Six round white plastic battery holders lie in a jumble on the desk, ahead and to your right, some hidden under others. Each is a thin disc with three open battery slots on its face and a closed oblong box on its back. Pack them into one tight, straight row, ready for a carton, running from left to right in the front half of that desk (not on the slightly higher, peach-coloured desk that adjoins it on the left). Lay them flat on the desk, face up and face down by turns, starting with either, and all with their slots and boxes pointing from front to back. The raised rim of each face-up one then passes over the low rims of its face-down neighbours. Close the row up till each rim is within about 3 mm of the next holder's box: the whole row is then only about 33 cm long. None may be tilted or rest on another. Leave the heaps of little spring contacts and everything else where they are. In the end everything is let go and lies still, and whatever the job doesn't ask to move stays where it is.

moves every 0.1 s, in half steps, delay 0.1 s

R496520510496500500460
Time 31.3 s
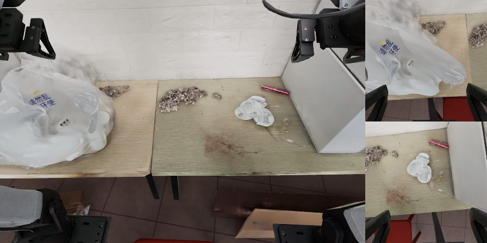C552 R567564339502590544600500495098 L419563345502588547600498499098

R491542519489500500460
R481582538478502500472
R475612554470502502493
R471626564468502502500
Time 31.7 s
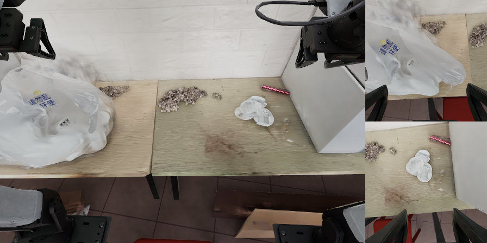C552 R565573344503594535600499495053 L419563345502588547600498499098

R467626566469504504500
R467622566472504505500
R468620563472504505500
R467624561472504505500
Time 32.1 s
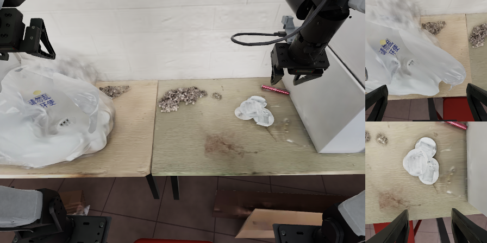C552 R561595354503598518600498494053 L419563345502588547600498499098

R466622560472504505500
R468608559476504506500
R471594555480504504500
R480564535486504504500
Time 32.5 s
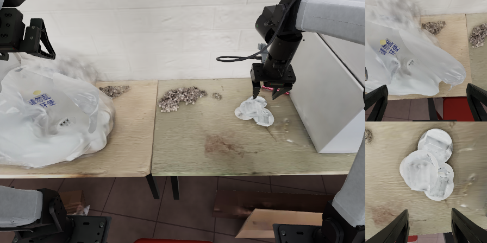C552 R557615364501600502600499493053 L419563345502588547600498499098

R489540515493502503500
R494514500
R497504497
R499504492
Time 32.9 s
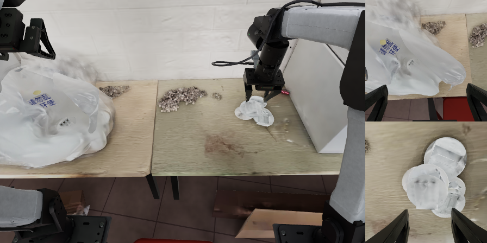C552 R556620367500600501600500492053 L419563345502588547600498499098

R500504489
R501504487493502499500
R501504487493502499500
R501504487493502499500
R501504487493502499500
R501504487493502499500
R501504487493502499500
R501504487493500499500
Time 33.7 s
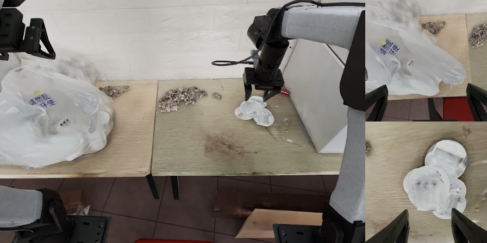C552 R555620367500600502600500492053 L419563345502588547600498499098

R502504488493500499500
R501502491
R500502494
R500502494
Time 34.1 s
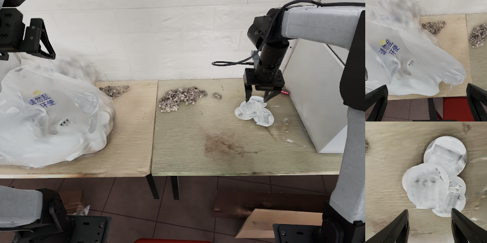C552 R556620366500600500600500492053 L419563345502588547600498499098

R498502496
hold
hold
R498502496
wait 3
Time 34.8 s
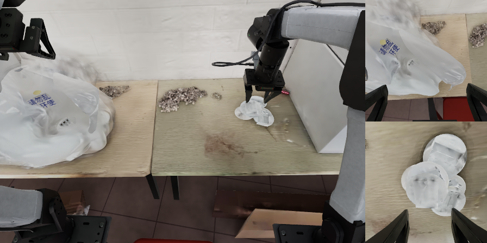C552 R556620366500600499600500491053 L419563345502588547600498499098

hold
hold
hold
hold
hold
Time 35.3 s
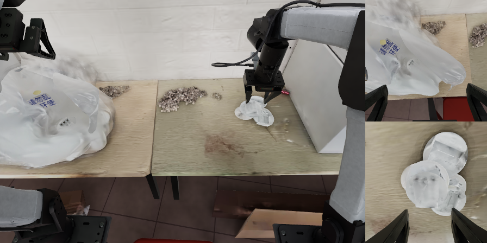C552 R555621365500600498600499492053 L419563345502588547600498499098

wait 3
R499510503498500496500
R495518504497500493500
R496528506494500492500
R499530503494502492500
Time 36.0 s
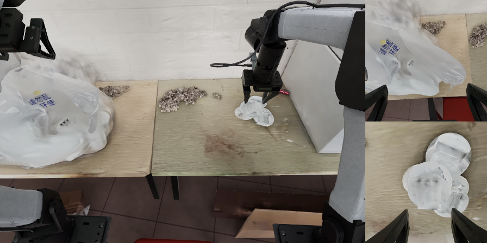C552 R554622366501600497600499492053 L419563345502588547600498499098

R506526504496502491500
R508518503499502492500
R509516505501502493500
R507516506502500495500
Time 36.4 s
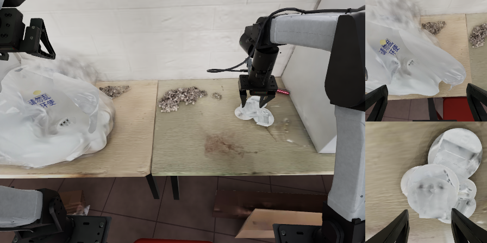C552 R554626366503600494600496492053 L419563345502588547600498499098

R508518508
R507520506
R507520506
R508516503
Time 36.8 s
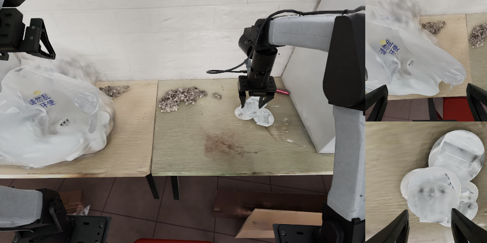C552 R553627367503600494600496492053 L419563345502588547600498499098

R509514501
R508512499
R510512498
R510512498
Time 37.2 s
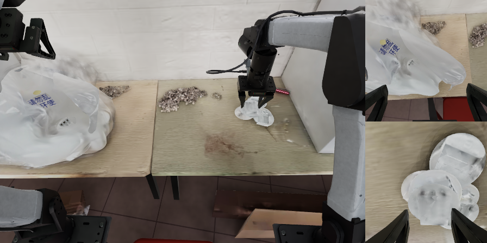C552 R553628367503600495600496492053 L419563345502588547600498499098

R509512496
R509512496
R509512496
R509512496
R509512496
R507510497
R506504500
R503502501
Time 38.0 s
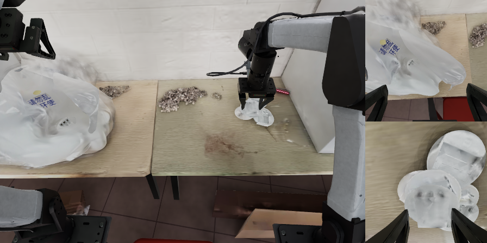C552 R554629367505600494600495492053 L419563345502588547600498499098

hold
hold
hold
hold
R502500499500500500473
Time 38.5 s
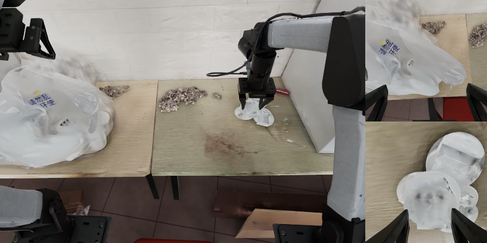C552 R554629367505600495599494492053 L419563345502588547600498499098

R502500499500500500473
R502500499500500500485
R500500500500500500492
R500498500500500500492
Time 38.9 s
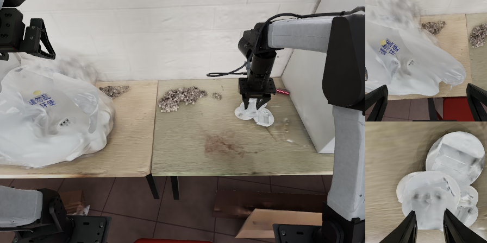C552 R554629367505600495599494492034 L419563345502588547600498499098

R500498500500500500492
R500486500
R500474500
R499450498
R499428498
R486424471503498503490
R476428438504496505490
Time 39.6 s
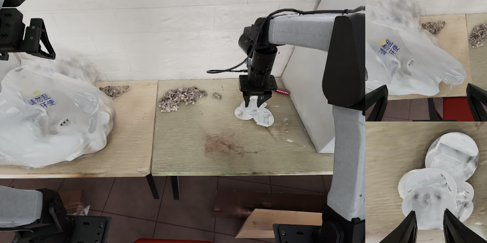C552 R554626367505600494599494492034 L419563345502588547600498499098

R463442401503492507490
R452448386506492510490
R447478390508492514490
R445502400511494515490
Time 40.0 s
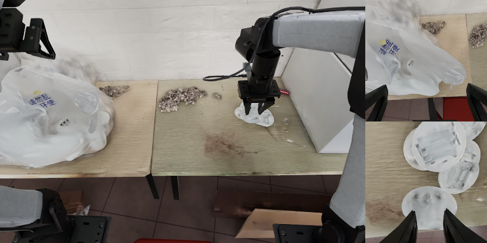C552 R550620351506600493600494498034 L419563345502588547600498499098

R447524416511496517490
R448534427511498517490
R457540464513502516490
R466544492514504514490
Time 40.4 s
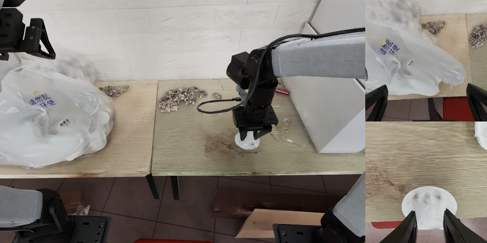C552 R544627332504600493600497503034 L419563345502588547600498499098

R474536515514506514490
R480530519512504512490
R482520519508502510490
R484514513506502508490
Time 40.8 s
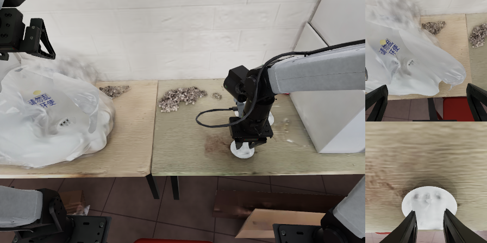C552 R542633331500600497600500502034 L419563345502588547600498499098

R487506510503502507490
R489500505502502506490
R491498504
R492498501
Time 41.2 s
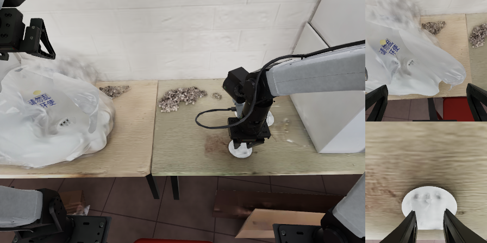C552 R542635333499600499600501502034 L419563345502588547600498499098

R492498501
R494498500
R493498499
R493498499
R493498499
R493498499
R491498499
R494498500
R494498500
R496498500
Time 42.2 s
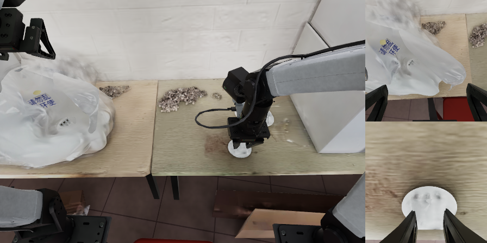C552 R541635333498600499600502501034 L419563345502588547600498499098

R496498502
R496498502
R496498502
R496498502
R496498502
R496498502
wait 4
R498498501500500500518
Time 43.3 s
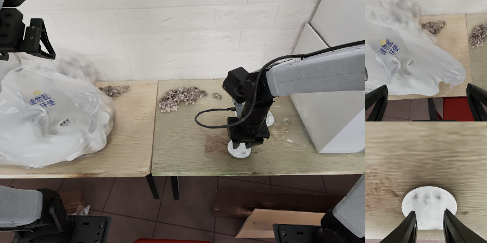C552 R541635333498600499600502501034 L419563345502588547600498499098

R499498503500500500518
R499498503500500500514
hold
hold
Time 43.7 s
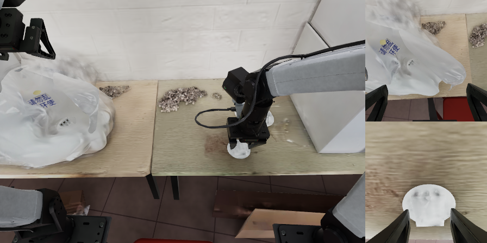C552 R541635333498600499600502501051 L419563345502588547600498499098

hold
R499484503
R499470503
R504448505500496500500
R510432502500490500500
R527432517502470499529
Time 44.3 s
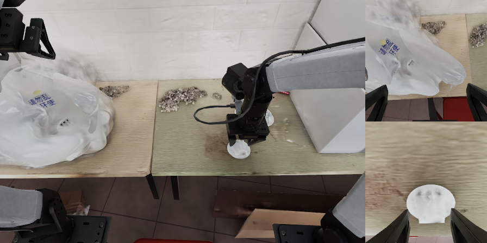C552 R540632334498600499600502501051 L419563345502588547600498499098

R543440530502450499529
R560456544501434497516
R566470548500424496500
R567484552498416494500
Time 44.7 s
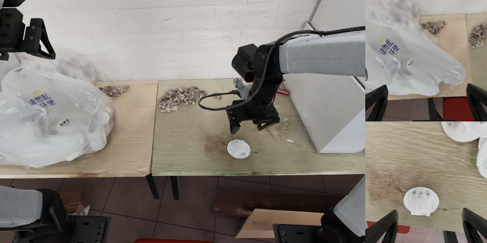C552 R546622342496600502597503525080 L419563345502588547600498499098

R571494555498412494500
R574496558498410494500
R572494559498408494500
R563498552498416496500
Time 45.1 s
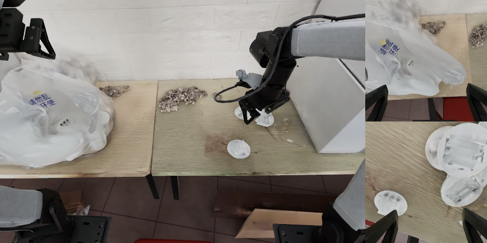C552 R557622354497600501581502559080 L419563345502588547600498499098

R554506540498424496500
R537514517497446497500
R522518501497466497500
R511512495497480497500
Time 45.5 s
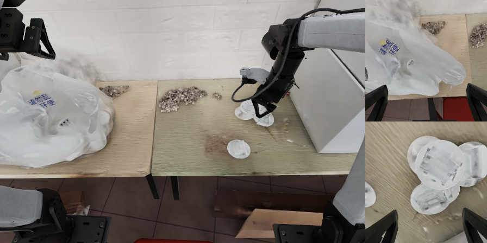C552 R563623359498600501562501579080 L419563345502588547600498499098

R508508494497488497500
R508508494497494497500
R508508494
R507506495
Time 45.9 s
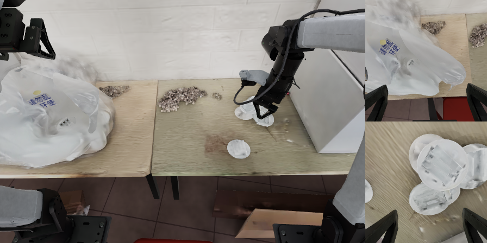C552 R563623359498600501559501581080 L419563345502588547600498499098

R507506495
R507506495
R509504496
R509504496
R507504495
R507504495
R507504495
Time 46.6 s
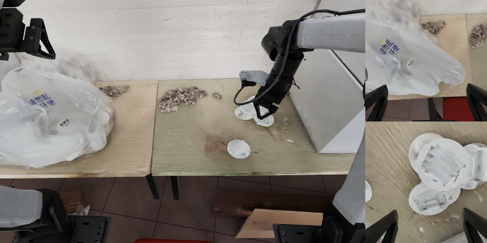C552 R563624359499600500558501581080 L419563345502588547600498499098

R507504495
R507504495
R507502495
R505504496
R505502496
R505504496
R505504496
R505502496
R505502496
R505502496
R505502496
R505502496
R505502496
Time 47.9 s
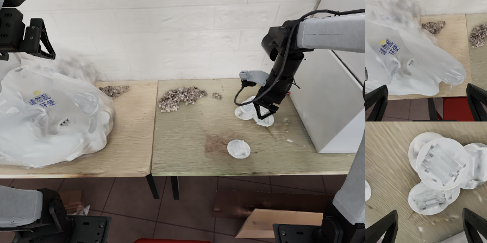C552 R564624359499600500558500581080 L419563345502588547600498499098

R502502495
R500502496
R500502496
R500502496
R500512496498500501500
R500522496499502503500
R500532496
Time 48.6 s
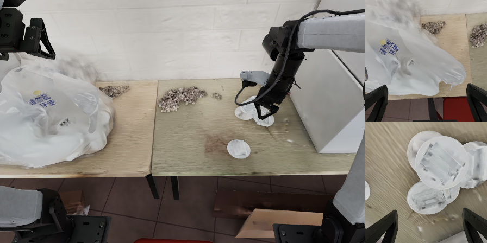C552 R564624359499600500558501581080 L419563345502588547600498499098

R498534501502504504500
R496528506503504503500
R493522509506504504500
R493520509506504504500
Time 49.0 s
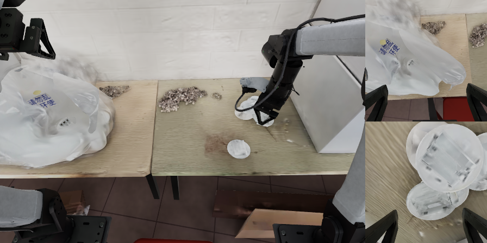C552 R565629358499600498559502581080 L419563345502588547600498499098

R495520509504502505500
R492520508
R492518508
R493514505
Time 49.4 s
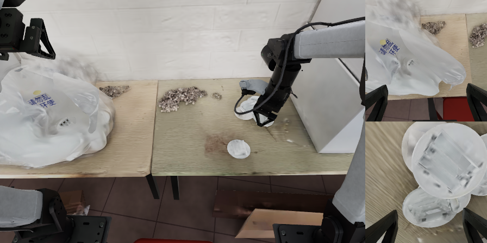C552 R565632358499600499559501581080 L419563345502588547600498499098

R493510505
R493506503
R493504503
R493504503
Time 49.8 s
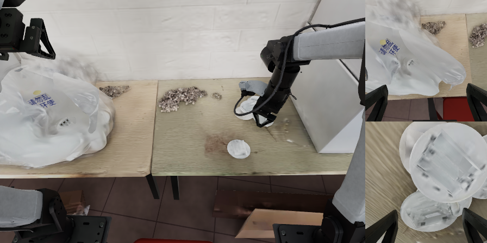C552 R565633359499600500559501581080 L419563345502588547600498499098

R493504503
R493504503
R493502503
R493502503
R494502500
R494502500
R494502500
R494502500
R494502500
R494502500
R496502500
